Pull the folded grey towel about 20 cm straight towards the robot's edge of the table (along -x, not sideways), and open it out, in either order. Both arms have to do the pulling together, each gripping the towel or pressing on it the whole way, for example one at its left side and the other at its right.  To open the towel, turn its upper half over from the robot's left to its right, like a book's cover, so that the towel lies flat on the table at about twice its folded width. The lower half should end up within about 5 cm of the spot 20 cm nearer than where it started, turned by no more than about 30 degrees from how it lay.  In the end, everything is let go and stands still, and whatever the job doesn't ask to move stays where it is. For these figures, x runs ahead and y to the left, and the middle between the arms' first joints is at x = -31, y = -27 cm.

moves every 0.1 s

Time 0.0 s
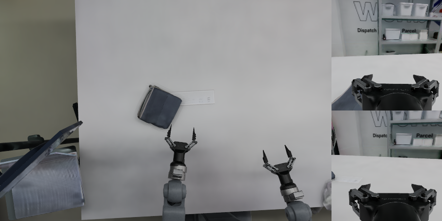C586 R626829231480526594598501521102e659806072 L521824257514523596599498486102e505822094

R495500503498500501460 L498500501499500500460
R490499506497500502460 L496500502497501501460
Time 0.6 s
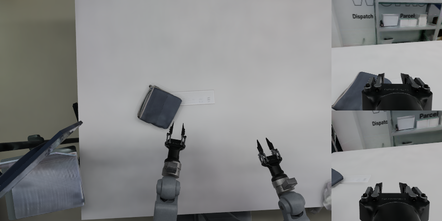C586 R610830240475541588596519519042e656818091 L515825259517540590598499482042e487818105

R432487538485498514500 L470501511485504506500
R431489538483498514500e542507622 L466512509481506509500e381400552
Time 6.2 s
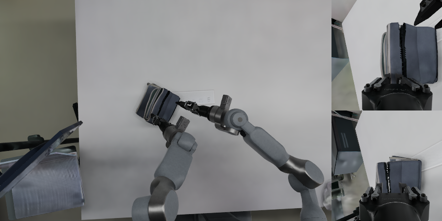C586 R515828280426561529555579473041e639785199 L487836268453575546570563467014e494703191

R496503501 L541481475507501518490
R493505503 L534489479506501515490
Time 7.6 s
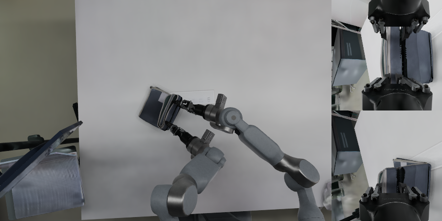C586 R511832282426561529555579473041e634783200 L501831260440560553555579473014e504709197

hold
R500500500500500500460
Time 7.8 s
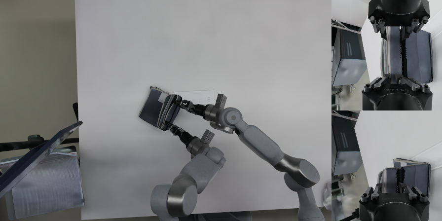C586 R511832282426561529555579473034e634783200 L501831260440560553555579473014e504709197

R500500500500500500460
R500501500500500499473
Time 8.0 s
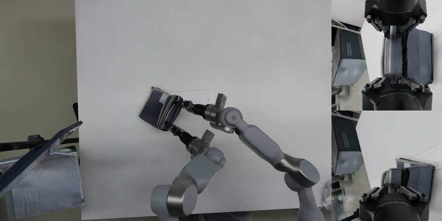C586 R510831282426560529554580473014e634783200 L501832260440560552555579473014e504709197

R501503499500500499487
R502503493500500499487 L500499494
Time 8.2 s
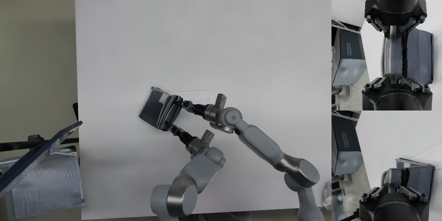C586 R510831282426561529554579473014e634783200 L501832259440560552555579473014e504709197

R502503486500500499487 L501500487
R503503469 L502500470e489500497
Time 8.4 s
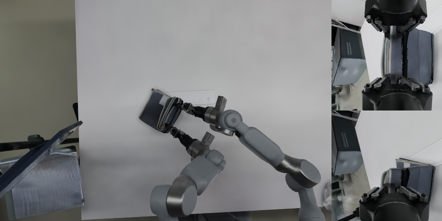C586 R510831278426561529554579473014e637785199 L501832256440560553555579473014e503708197

R504502455 L503499456e488499496
R504503443 L504501444
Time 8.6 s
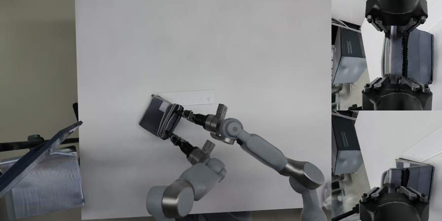C586 R511831269426561529554579472014e642788196 L501831246440560553555579474014e501708196

R505503438 L505501439
R505503436 L504501437
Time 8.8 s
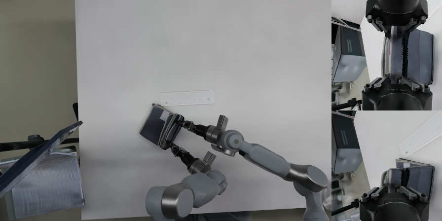C586 R512831257426561529554579472014e648792193 L502831234440560553555579474014e501708196

R505503437 L504501438
R504502444e516519480 L504501444e520497504
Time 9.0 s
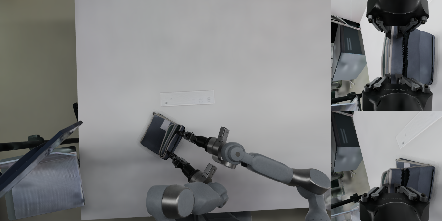C586 R512831245426561529555579473014e652795189 L503832222440560552556579474014e502709197

R504502451e512518481 L504500451e525497505
R502500467 L501499468
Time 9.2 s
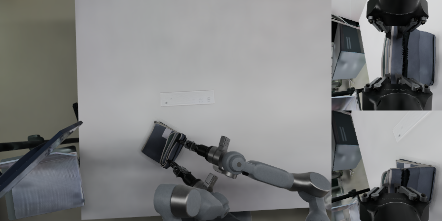C586 R513832236426561529555579473014e654798186 L503832214440560552556579473014e507709198

R501501478 L500500479
R501500490 L500500490e510497501
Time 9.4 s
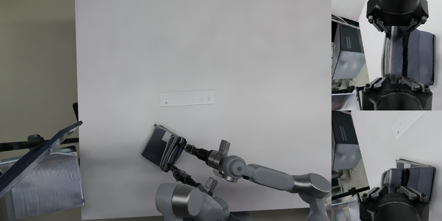C586 R513832233426561529555579473014e655799185 L503832211440560552555579473014e508709198

R501501496 L500500496e509496500
hold
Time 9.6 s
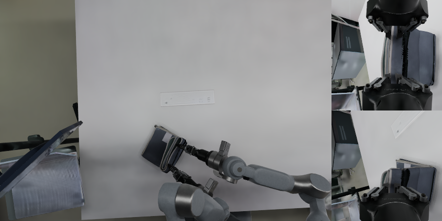C586 R513832232426561529555579473014e655800185 L503832210440560552555579473014e510709198

hold
hold
L501498499500500500521
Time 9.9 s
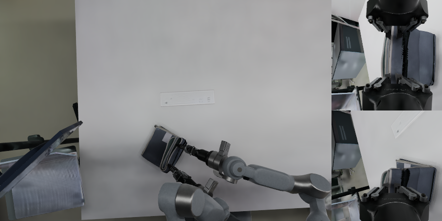C586 R513832232426561529555579473014e655800185 L503832210440560552555579473015e510708198

L503497499500500500521
L509490496500500500517
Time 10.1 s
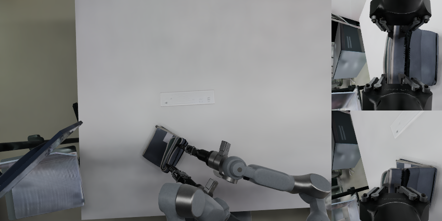C586 R513832232427562529555579473014e655800185 L504830209439560552555579473031e510708198

L516485493500500499505
R499498500 L508473498499501496500e490465481
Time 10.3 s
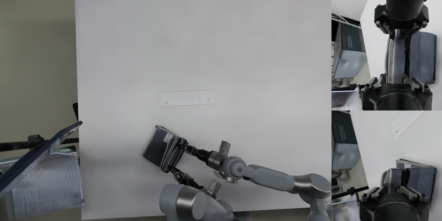C586 R514832232427562529555579473014e655800185 L506826208440561552556579473033e509703196

R499498500 L496464504497501494500e469445463
R506498497502500504490 L474472512496500492500
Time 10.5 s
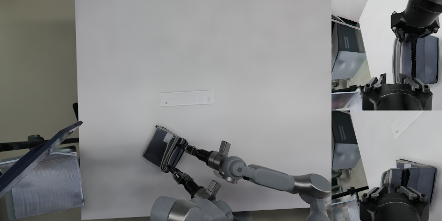C586 R514832232426560529554580473014e656800184 L504819211443565551559575471033e501693187

R514497493504500508490e527504485 L460486518496500490500
R529503486506500515490e548510463 L448492520497499492500e440474442
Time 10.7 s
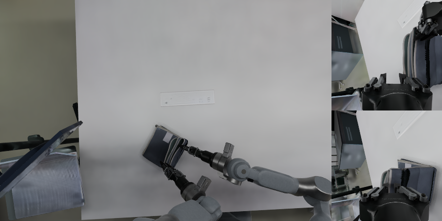C586 R517831231421552532547585477014e663801179 L495817215448570549564570468033e487686176

R538506480509500520490 L446493522497499494500e451483445
R544519476509500521490 L447494523498498498500
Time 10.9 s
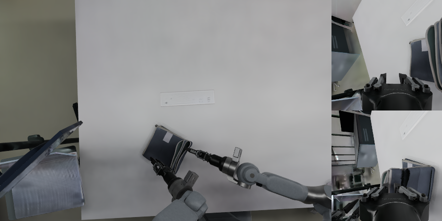C586 R525831227414536535533593485014e674803168 L484816220451573548566567466033e478683165

R543525477509500522490 L449495523
R541538479508500520490 L463498517
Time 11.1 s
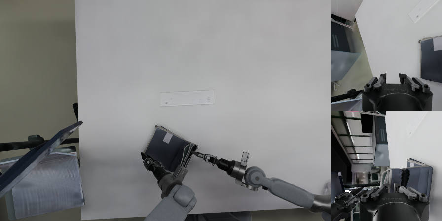C586 R533833223408516537515599494014e681805158 L475815224450573547566567466033e473682160

R539548481507501517490 L473499512
R528548487503501510490e498513472 L488500507
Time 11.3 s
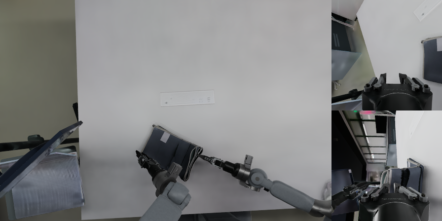C586 R539842219407503537503600499014e683807151 L470814226450572547566567467033e471682158

R518536493501501505490e493512482 L496500502e508494501
R507515500 Le509494502
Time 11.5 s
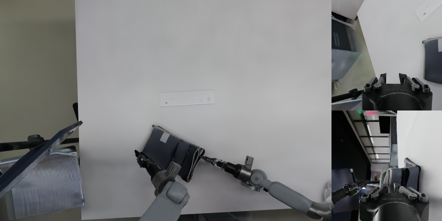C586 R542846218407499538499600500014e682809148 L470814226450572547566567467033e472682158

R504510501
R502507501
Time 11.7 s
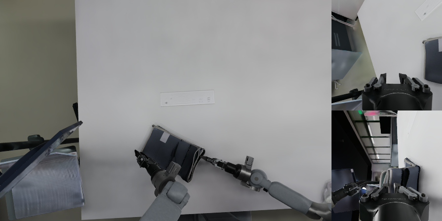C586 R542846218407499538499600500014e682809148 L470814226450572547566567467033e473681159

R502507501
R502507501
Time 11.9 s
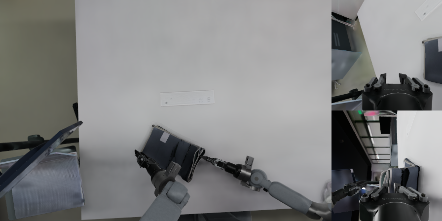C586 R542847218408499538499600500014e682809148 L470814226450573547566567467033e473681159

R501506500
R501505500
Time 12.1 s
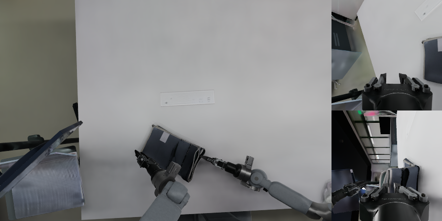C586 R542847218408499538499600500014e682809148 L470815226450573547566567467033e473681159

R501504500
R501504500
R500503500
R500503500
R500503500
R500503500
R500503499
R501503499
R500503500
R500502500
R500502499
R500502499
R500502499
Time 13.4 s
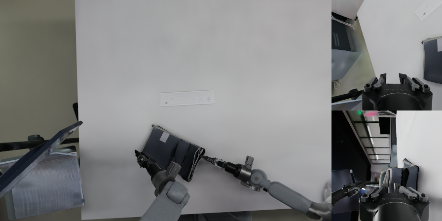C586 R542847218408499538499600500015e682809148 L470815226450573547567567467033e473681159

R503503498500499500540
R505504497500499500540
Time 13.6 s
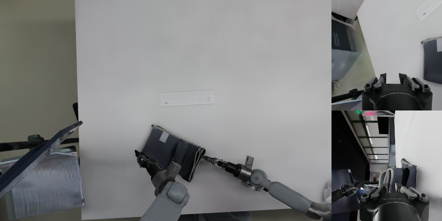C586 R543850218408501538501600499031e683809147 L470815226450573547567567467033e473681159

R525496488497500494540
R542487479494500488525
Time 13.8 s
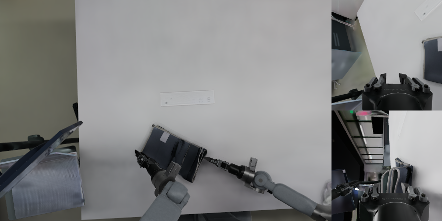C586 R550852215408511538510599495057e689804145 L470815226450573547567567467033e473681159

R541474479494500488512
R527465483495499490505
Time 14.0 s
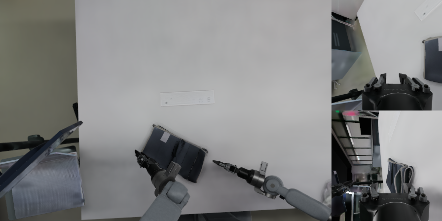C586 R559850211410523537520597489065e698796142 L470815226450573547567567467033e473681159

R513466489497499494500
R505470495499499498500e512486493
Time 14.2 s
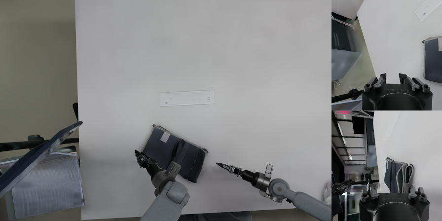C586 R562846209411529537526596487065e702791141 L470815226450573547567567467033e473681159

R499481497e504496495
R497487499
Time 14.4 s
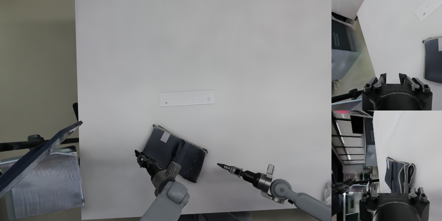C586 R563844209412529536526596487065e703790140 L470815226450573547567567467033e473681159

R496491499
R496491500
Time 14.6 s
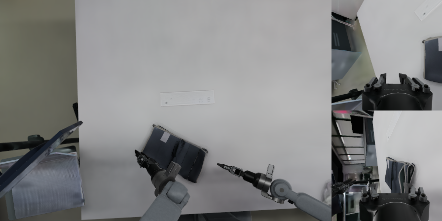C586 R563844209411529536526596487065e703790140 L470815226450573547567567467033e473681159

R496491500
R497493500
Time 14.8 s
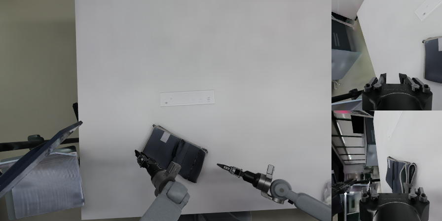C586 R562843208411528536525596487065e703790140 L470815226450573547567567467033e473681159

R498495500
R499497501
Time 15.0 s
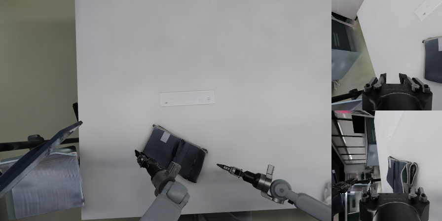C586 R562842208411528536525596487065e703790140 L470815226450573547567567467033e473681159

R500498501
hold
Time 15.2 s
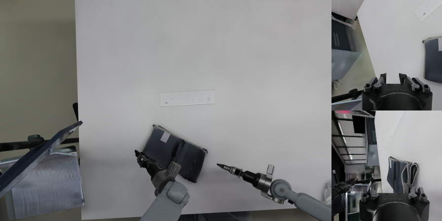C586 R562842209411528536525596487065e703790140 L470815226450573547567567467033e473681159

hold
hold
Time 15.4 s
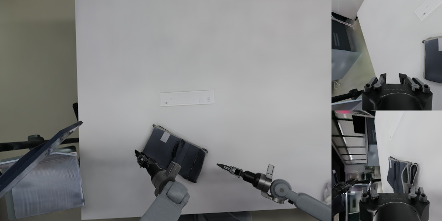C586 R562842209411528536525596487065e703790140 L470815226450573547567567467033e473681159

hold
hold
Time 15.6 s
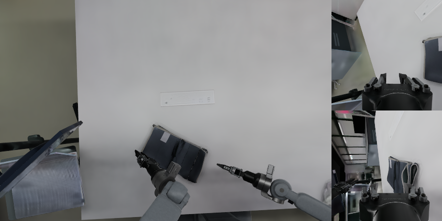C586 R562842209411528536525596487065e703790140 L470815226450573547567567467033e473681159

hold
hold
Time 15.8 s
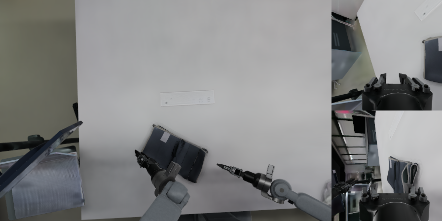C586 R562842209411528536525596487065e703790140 L470815226450573547567567467033e473681159

hold
hold
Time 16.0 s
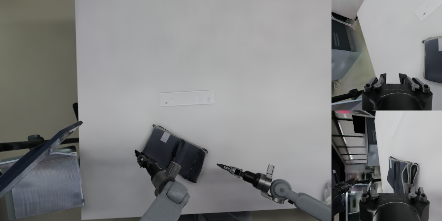C586 R562842209411528536525596487065e703790140 L470815226450573547567567467033e473681159

hold
hold
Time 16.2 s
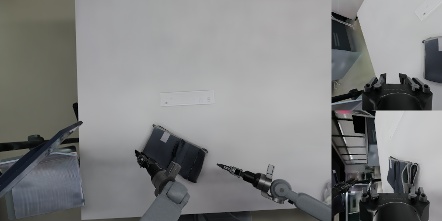C586 R562842209411528536525596487065e703790140 L470815226450573547567567467033e473681159

done
